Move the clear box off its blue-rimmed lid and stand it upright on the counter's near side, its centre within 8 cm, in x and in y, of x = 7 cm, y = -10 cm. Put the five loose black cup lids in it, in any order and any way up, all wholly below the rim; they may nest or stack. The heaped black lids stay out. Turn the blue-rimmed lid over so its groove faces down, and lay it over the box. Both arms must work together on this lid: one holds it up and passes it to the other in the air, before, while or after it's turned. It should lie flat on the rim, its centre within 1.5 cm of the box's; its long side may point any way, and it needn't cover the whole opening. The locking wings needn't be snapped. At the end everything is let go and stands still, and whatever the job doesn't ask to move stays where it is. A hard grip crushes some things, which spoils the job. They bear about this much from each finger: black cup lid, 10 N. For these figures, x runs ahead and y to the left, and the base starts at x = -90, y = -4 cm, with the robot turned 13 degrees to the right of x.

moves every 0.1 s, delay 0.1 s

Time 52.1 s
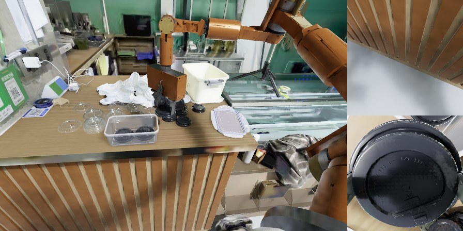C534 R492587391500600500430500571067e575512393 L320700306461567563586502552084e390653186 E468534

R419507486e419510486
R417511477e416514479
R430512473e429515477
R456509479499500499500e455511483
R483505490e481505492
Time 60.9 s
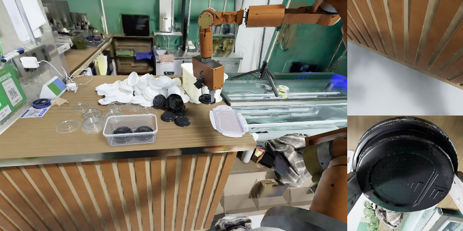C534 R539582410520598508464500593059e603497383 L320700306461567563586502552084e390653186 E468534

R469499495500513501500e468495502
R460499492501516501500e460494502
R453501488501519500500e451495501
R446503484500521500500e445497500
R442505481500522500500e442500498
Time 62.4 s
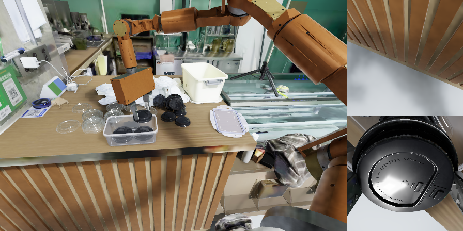C534 R474589383518598489551500586059e541500377 L320700305461567563585502552084e390653186 E468534

hold
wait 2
R500515500
R500530500
R501536500
R501525500
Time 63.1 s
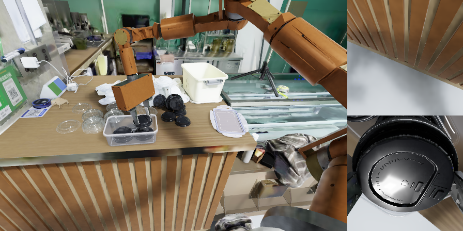C534 R474596383517598489551500586059e541502378 L320700305461567563585502552084e390653186 E468534

R500514500
R500510500
R500506500500500500508
R500502499500500500508
hold
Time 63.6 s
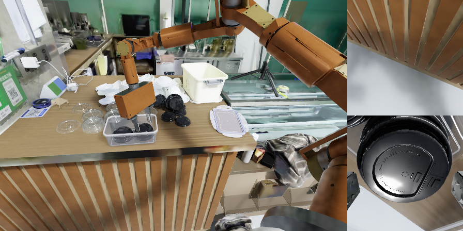C534 R474603383517598489552501586065e540505380 L320700305461567563585502552084e390653186 E468534

hold
hold
hold
R500475500500500500495
R500450500500500500495
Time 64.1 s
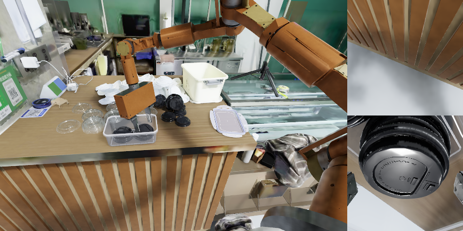C534 R474602383518598489552500586065e540505380 L320700305461567563585502552084e390653186 E468534

R498464500500500500495
R499490500501500500495
R500501500500499500495
R500500500500499500495
R500500500500500500495
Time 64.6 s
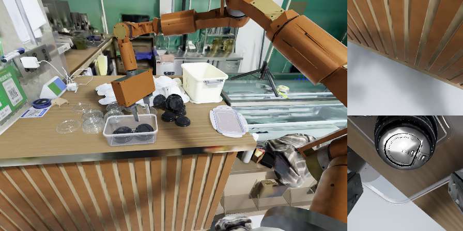C534 R474591383518598489551500586058e541500377 L320700305461567563585502552084e390653186 E468534

R500500500500500500495
R500500500500500500495
hold
hold
hold
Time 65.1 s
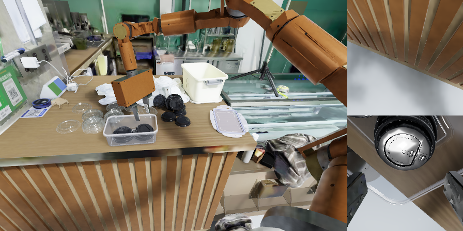C534 R474591383518598489551500586052e542500378 L320700305461567563585502552084e390653186 E468534

R506500507501503500500e506498502
R521498524505510500500e522491506
R543495543509518501500e543484509
R564494557511526502500e563479511
R582496561511532503500e578480509
R595502556510535504500e588484505
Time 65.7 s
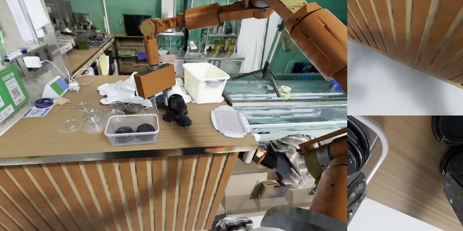C534 R495589402514599497576491565052e561494380 L320700305461567563585502552084e390653186 E468534

R602509544508537504500e592490500
R600517528505536505500e591498496
R589523513502532506500e584505492
R573526501500527505500e570509490
R553523495499520504500e552510491
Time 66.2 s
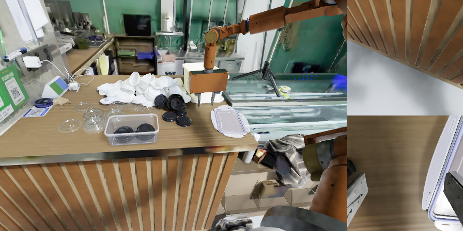C534 R544598418507600501600493506052e604491379 L320700306461567563586502552084e390653186 E468534

R530515494499512503500e532508494
R511505497500505502500e513503497
hold
hold
hold
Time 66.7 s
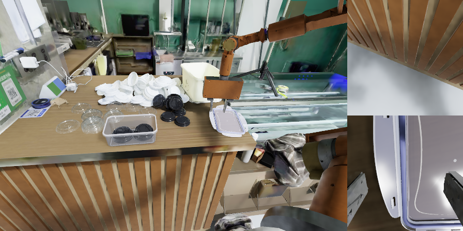C534 R555603416503600500600497490052e618494377 L320700306461567563585502552084e391653186 E468534

hold
L518485506503500498500
L537471512505501496500
L545467514506502496500
L544467513507501496500e512500494
L545467513507501495500e508499493
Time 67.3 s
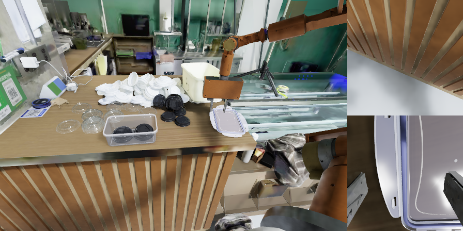C534 R555603416503600500600497490052e618494377 L334688310465564568586493551084e397654186 E468534

L544467512506502496500
L543466513506501496500
L545466514506501495500e508500501
L544466514507501495500e500499499
L542466512506502497500
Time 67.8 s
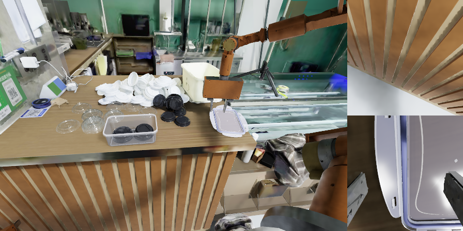C534 R555603416503600500600497490052e618494377 L358670318472558576586480547084e403654186 E468534

L543466513506501496500
L545466514507501495500e507500508
L545466514507501495500e500500507
L543466513506502497500
L543465513506502496500
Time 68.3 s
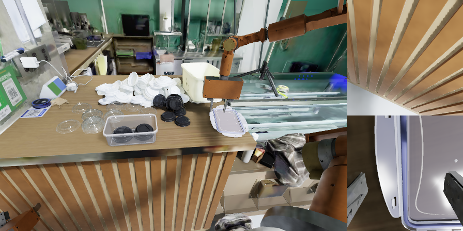C534 R555603416503600500600497490052e618494377 L380653324477551583585468543084e408654189 E468534

L544466513507501495500e508499515
L544466514507501496500e501499516
L543466514506502497500
L543465514506501496500
L545465514507501495500e508497523
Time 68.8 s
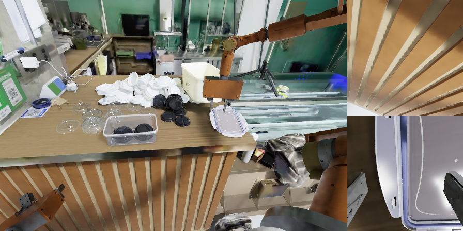C534 R555603416503600500600497490052e618494377 L403635331483543589583458536084e414653198 E468534

L544464514507501495500e499497524
L542465513506502497500
L543465515507502496500
L544465516507501496500e488494538
L543465517506501496500e483491545
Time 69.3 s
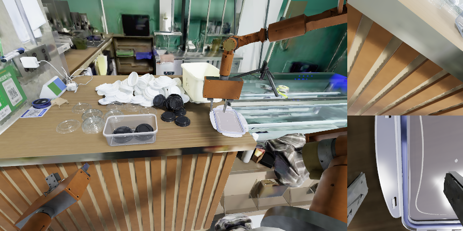C534 R555603416503600500600497490052e618494377 L427616339488532594579446529084e418650212 E468534

L542464517507502497500
L542464518507502497500
L543465519506501496500e486479555
L542464521507501496494e483474560
L541463521507501497494
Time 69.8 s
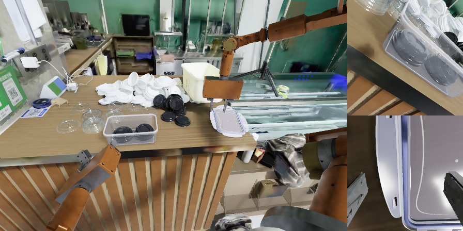C534 R555603416503600500600497490052e618494377 L449598348492522597574436520082e413642237 E468534

L540464522507501497493
L541464523507502497494e490458558
L540464524506502497493e489450560
L540464524507501497494
L540463524507501497492
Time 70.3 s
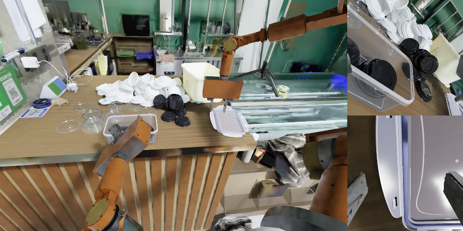C534 R555603416503600500600497490052e618494377 L470581360495511599570429511072e409622266 E468534

L540464524507502497494e500431550
L540463524507501497493e501422547
L540463525507501497494
L523477514504501499500
L507491503e501482507
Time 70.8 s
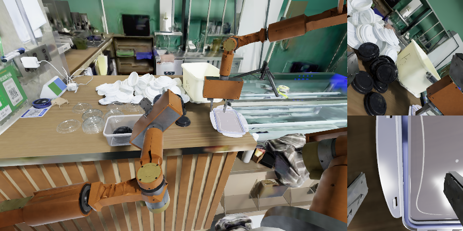C534 R555603416503600500600497490052e618494377 L490564372497501600565424502062e412590287 E468534

Le498494502
hold
hold
hold
R499516500500499500475
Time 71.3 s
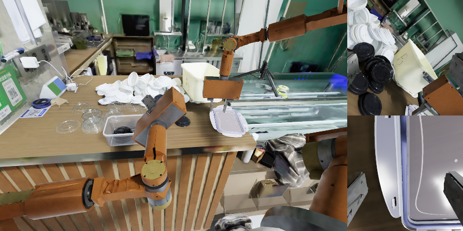C534 R555603416503600500600497490052e617494377 L491563372498500600565424502062e412586288 E468534

R498530499500499500475
R500524498499500499491
R500514499
R500513500
R500511500500500500492
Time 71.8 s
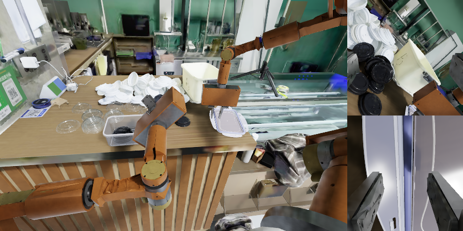C534 R554612416503600499600497491029e615496380 L491563372498500600565424502062e412586288 E468534

R501507500500500500492
R501503500500500500476
R500501500500500500478
R500500500500500500490
R500500500500500500490
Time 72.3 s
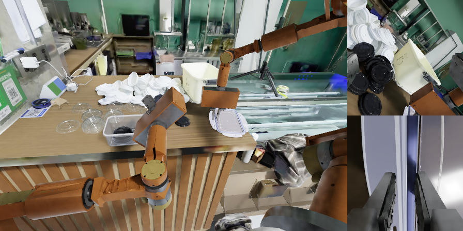C534 R554614416502600500600498491011e614497380 L491563372498500600565424502062e412586288 E468534

R500500500500500500490
R493481492500499502490
R486462484500499505490
R472459485501498510490
R461465488501498514490
R457469488500498516490
R457469488500497516490
